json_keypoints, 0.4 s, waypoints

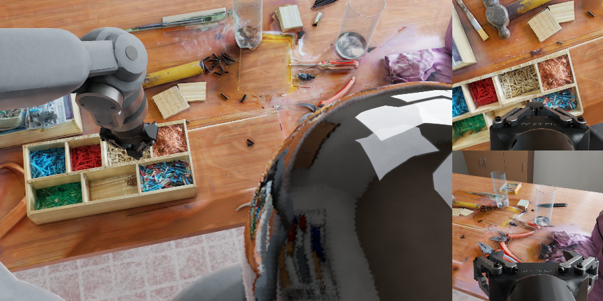R 309 -339 154, 79 23 -57, 29 -96 1, 102. L 385 155 89, 0 0 -100, -30 -95 0, 1. Camera -18 79 1009, 38 -8 -92, -20 -98 0
{"right": {"points": [213.6, -366.1, 221.4, 291.3, -280.4, 152.6, 326.1, -397.1, 154.4]}, "left": {"points": [385.6, 154.3, 209.3, 382.0, 144.8, 89.3, 388.4, 164.8, 89.4]}}

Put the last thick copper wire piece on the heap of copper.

{"left": {"points": [406.6, 126.1, 204.6, 403.3, 116.7, 84.6, 409.4, 135.8, 84.6]}}
